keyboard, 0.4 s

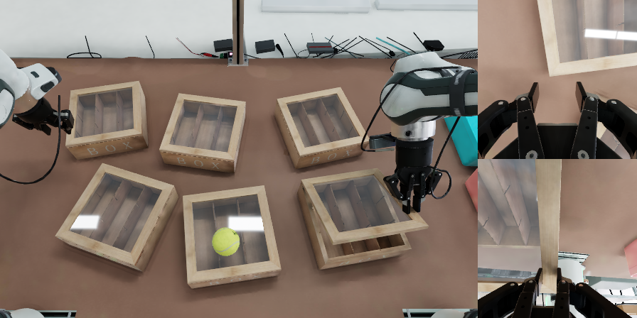R 424 710 285, 12 72 -68, 99 -1 17, 24. L -510 717 520, -5 98 18, 100 4 7, 54. Camera 881, 0 86 51, 100 0 0

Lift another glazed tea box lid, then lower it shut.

R> d2 f22 s10 i7 j1 x24 L> a8 f34 w31 i6 q5
